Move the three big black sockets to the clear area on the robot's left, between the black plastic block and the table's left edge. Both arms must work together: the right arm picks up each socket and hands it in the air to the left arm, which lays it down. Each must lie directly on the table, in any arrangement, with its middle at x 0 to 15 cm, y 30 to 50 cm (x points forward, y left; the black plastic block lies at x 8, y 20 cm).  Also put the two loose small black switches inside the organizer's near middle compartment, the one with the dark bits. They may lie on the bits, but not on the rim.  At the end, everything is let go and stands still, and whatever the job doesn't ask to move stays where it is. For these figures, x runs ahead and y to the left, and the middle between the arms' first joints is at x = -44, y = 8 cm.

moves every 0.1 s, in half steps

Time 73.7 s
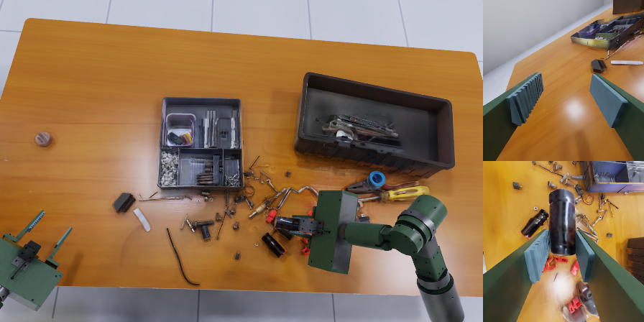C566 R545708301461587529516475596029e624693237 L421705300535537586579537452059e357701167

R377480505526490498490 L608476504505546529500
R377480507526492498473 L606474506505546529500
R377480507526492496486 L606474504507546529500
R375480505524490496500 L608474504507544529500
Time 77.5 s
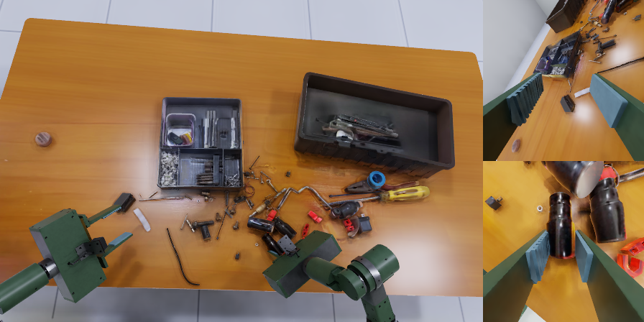C566 R540727290474591533579500561028e604708214 L454699299560548564533558426059e345693209

R500500500500500500473
R500500500500500500473
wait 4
R509492493 L502500500
R515484485 L504500500500502500500
R511456487 L510498501500506502500
R505430492 L516496499502506504500e526514504
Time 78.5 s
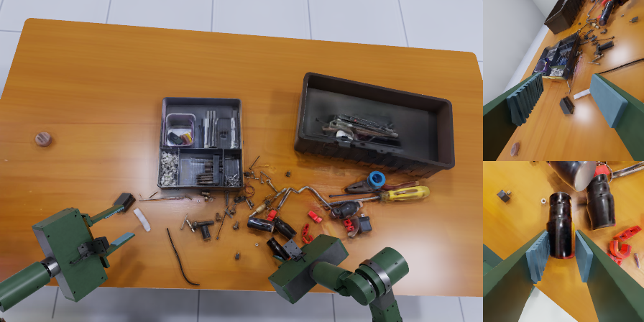C566 R543721287475592532579500562028e604707216 L455698300561548563531559425059e346693211

R479430506508490497490 L522492502501508506500e534518505
R455440514517480494490 L530492501501512506500
R419454525527466488490 L534490501501514508500
R392464534536454483490 L538488503503516508500e531502537
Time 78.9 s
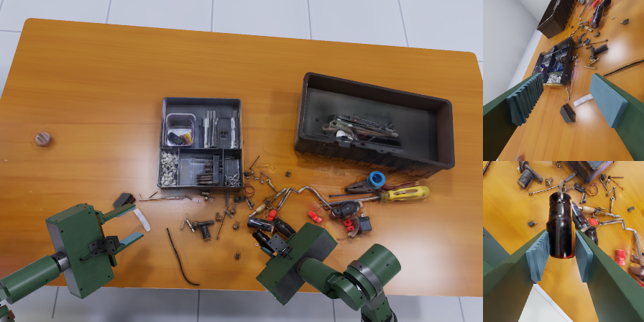C566 R530709291474587541565484575028e598705230 L462697299563552558520561423059e351693217

R382468535538450481490 L540488504503516508500e539508532
R382470537538450483490 L540488502501516508500
R382472537536450483490 L534488503503514508500
R382470535536450481490 L530490503501512508500e540508524
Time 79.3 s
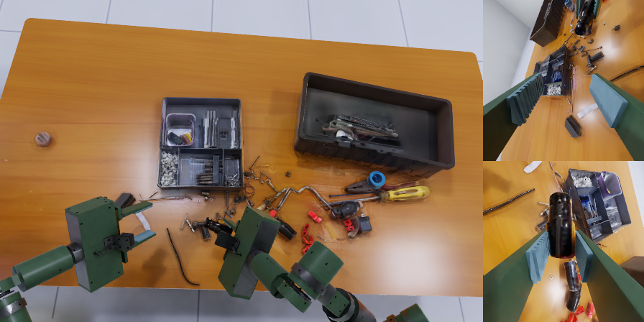C566 R508704298468579552533458585028e591701243 L468695300566554552509563423059e356692225

R392470534536454485490 L524492502501510506500e547518508
R401474531531458487490 L522494500502508504500
R432482520521472490490 L514496499500506502500
R459488512514484495490 L508496501e527514494
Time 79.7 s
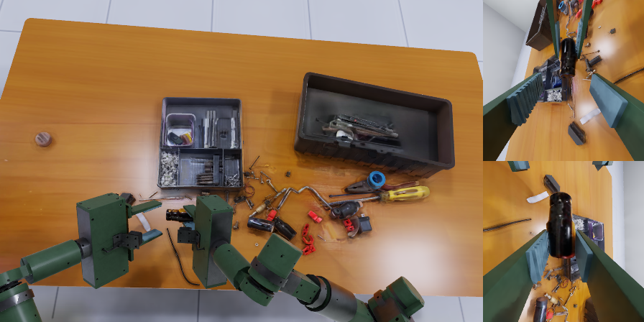C566 R487699304459571558502437578028e585695254 L473694301567557548501564423059e362694227

R479494506506492497490 Le527518486
R496498502 L504500498
hold
hold
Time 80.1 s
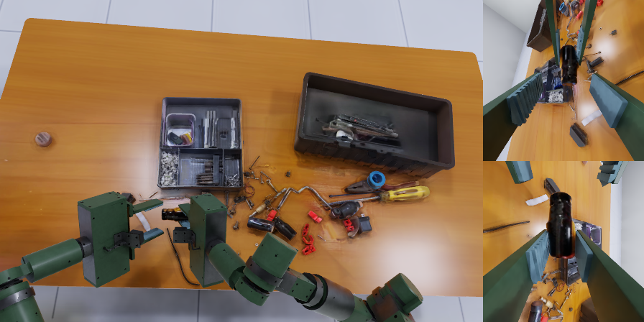C566 R486699304459570558499436577028e584695255 L473693301567556548501564423059e365696226

hold
L510508505
L521518512
L525522514
L523520514e545522486
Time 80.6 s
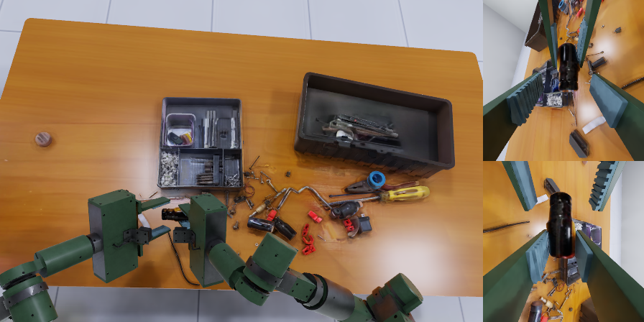C566 R486699304459570558499436577028e584695255 L477697303567557548501564423059e368697226

L513510507500500502460e536518485
L506504499500500500460
L502500500500500500460
L500500500500500500474
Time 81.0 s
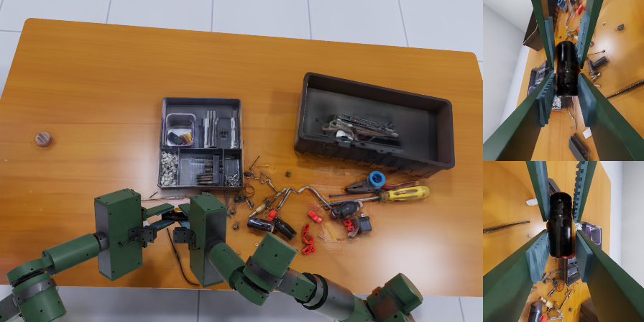C566 R486699304459570558499436577028e584695255 L478699304566557548500564423026e373699225

L500500500500500500475
L500500500500500500475
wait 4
R500500500500500500529
R500500500500500500529
R500500500500500500522
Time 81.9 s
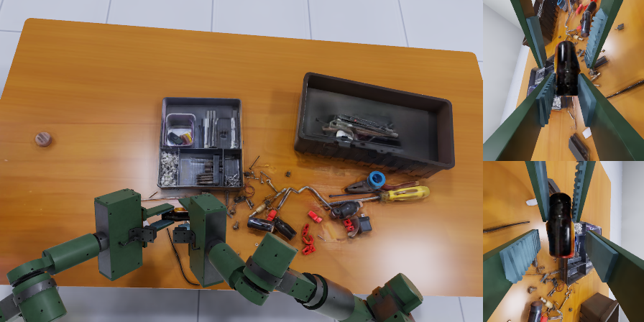C566 R485699304458570558499436577055e584695255 L478699304566557548500564423026e373699225

hold
hold
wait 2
R506500501498502500500 L484500501496496498490
R512502499494504499500 L468500499494492497490
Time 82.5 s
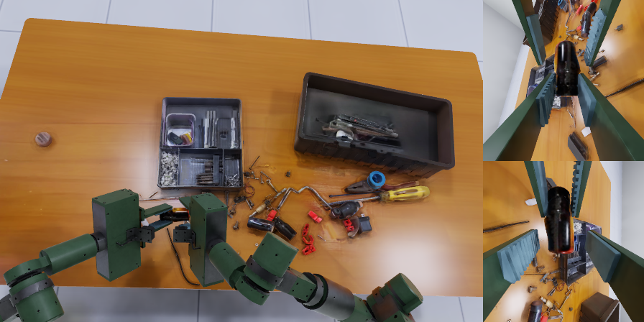C566 R486699305459571557500437578057e584695255 L476699304566557548502563422026e371699224

R528502499488506497500 L433504504486484495490
R542502500484508497500 L405508507479478492490
R558504501476512494488 L386512516477474492490
R570506500471514491488 L379514523475470490490e449492465
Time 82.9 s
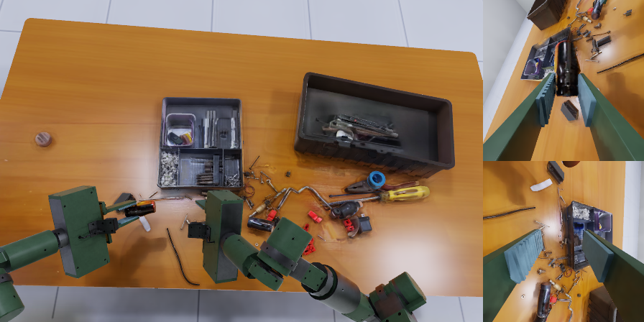C566 R496699304466580549503449586048e585693257 L455700307561561550520549416026e361698218

R576508501469516493495 L377516525473470489490e451488469
R580512499465518493500 L375516525473470489490
R582514500465518491500 L377516525475470490490
R582514500465516491500 L377516525473470489490
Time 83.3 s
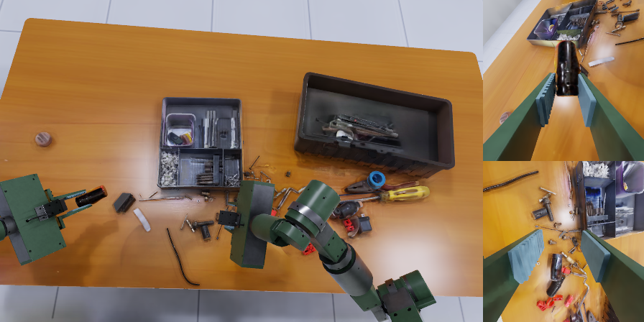C566 R514702304476593530513473595046e587691260 L428704312555567551544529415026e350694213

R578514499463518491500 L377516527473470489490
R576516499461520490500 L377514527475470490490
R562516500469516491500 L379520525473468489490
R552516501474512494500e538478520 L379524525471466487490
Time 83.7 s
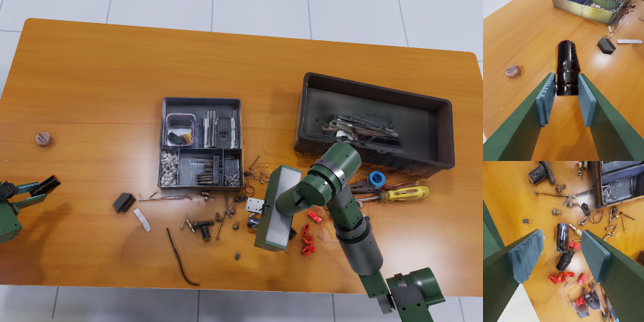C566 R527705304485598509524494597046e590688263 L405708317549572549563510423026e342690210

R538520500488506497500e551484513 L412544520481478492490
R532524503 L443562513490490497490
R514522501 L474554504
R504516500 L492542499
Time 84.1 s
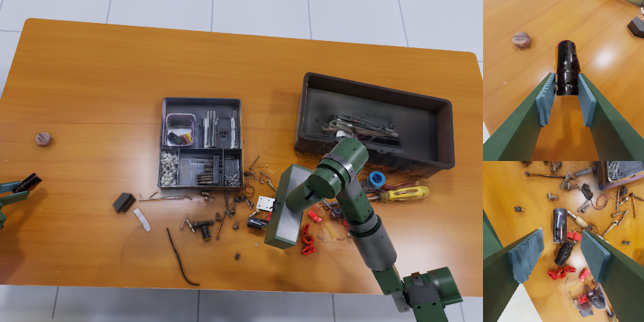C566 R534709305486599505527499596046e598687263 L391718320547575547571500430026e339688208

R502508500e520492506 L500520500
R500502498e517490508 L500504500
L500500500
hold
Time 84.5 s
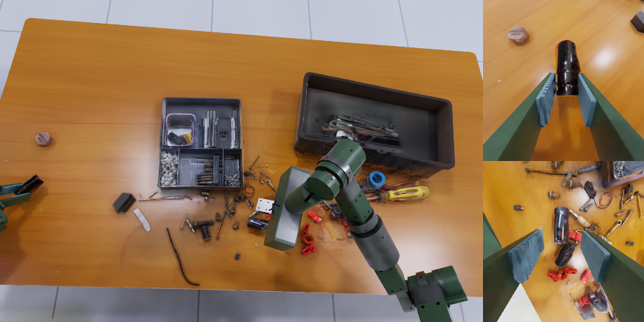C566 R534710304487599504527500596046e600686263 L391720320547575547571499430026e340689208

hold
R500518500 L502510500
R500534500 L500520500
R502544498 L500526498
R500548498e522508484 L500528498
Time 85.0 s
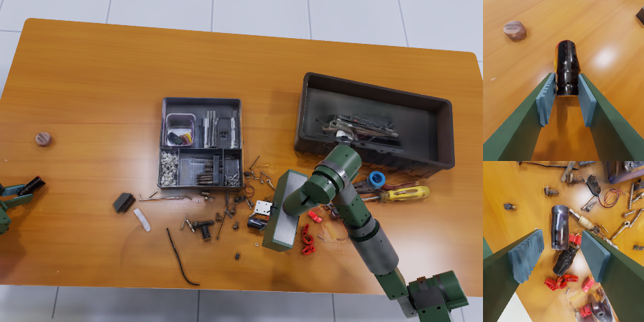C566 R533716305486599505527499596046e601688261 L391723320547575547571500430026e341690207

R500540498e521502490 L500522500
R502530498 L500516500
R502516500500500500460 L500510500500500500518
R500504500498500500460 L500504498500500500518
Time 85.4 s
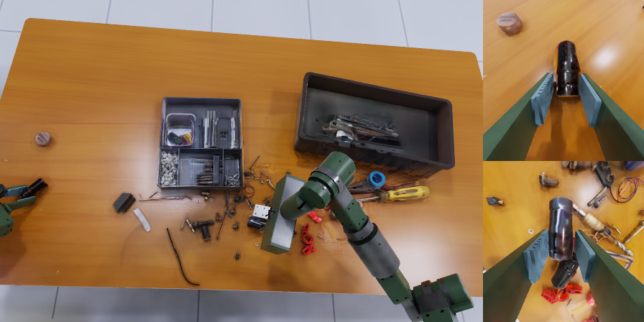C566 R533722304486599504527500596030e604689259 L391727320547575547571500430037e342691206

R500500500500500500471 L500500498500500500511
R500500500500500500471
R500500500500500500471
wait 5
R500492500 L500484500
R500484500 L500470500
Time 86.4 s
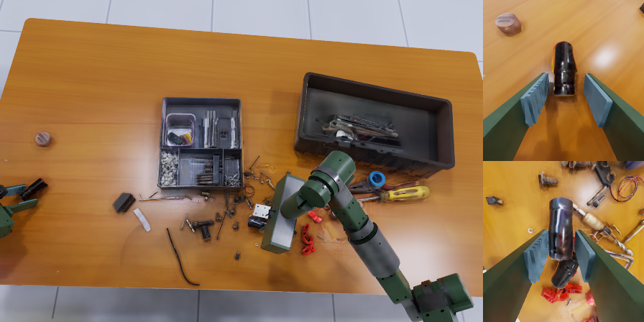C566 R534722304486599504527500596030e604689259 L391726320547575547571499430043e342691206

R498468500 L512444499502502500515
R494454499 L527422494504504500515
R474452502510494503490 L564434486515516507500
R456454502520490506490e492482523 L596452479525530512500
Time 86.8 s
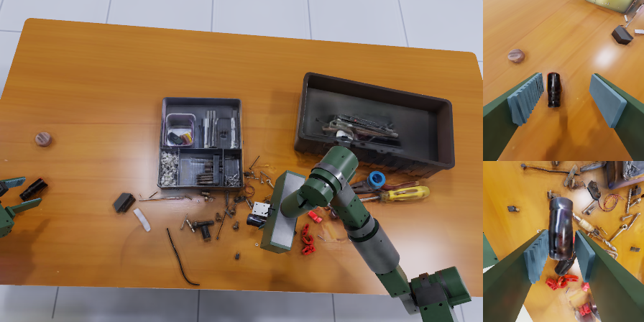C566 R532714304486599506525497597030e602686263 L398713318547573549567505426058e341689208

R436462500528486507490e488488517 L611466474527532511500
R421470503533482509490 L615472472527530511500
R413476502535482509490 L617472471527530511500
R414476500535482509490 L619472471527532511500
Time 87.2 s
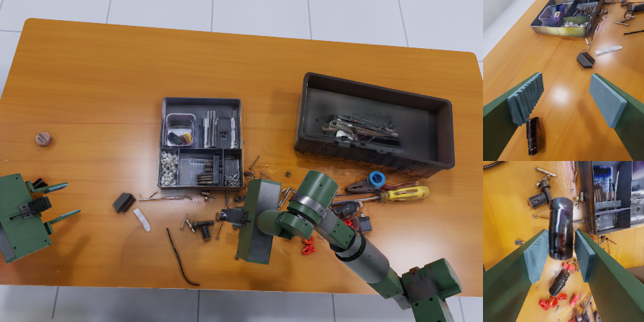C566 R514707305477593530513473595030e597686265 L426705312555567551543530415058e349694211

R414476498535482509490 L619472471527532511500
R414476500535484509490 L617472473527530511500
R416476500533484509490 L619472471527530511500
R420476499533482507490 L619472473527532511500
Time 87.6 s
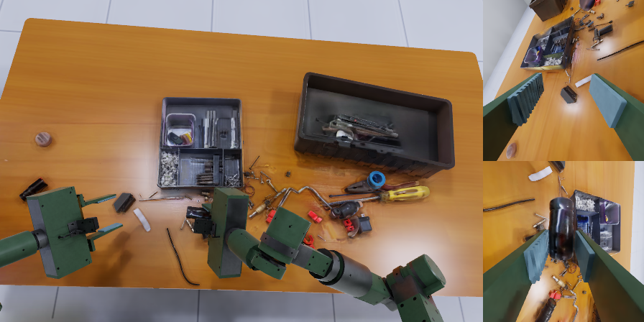C566 R495701305466580549504449586030e591687265 L452700305561561550519550415058e359698215

R434482500528486507490 L611474474525530510500
R446486499522488506490 L601474477523526508500
R464490499516492503490 L570482484518518506500
R478494498510496503490e487510491 L541488490510510503500
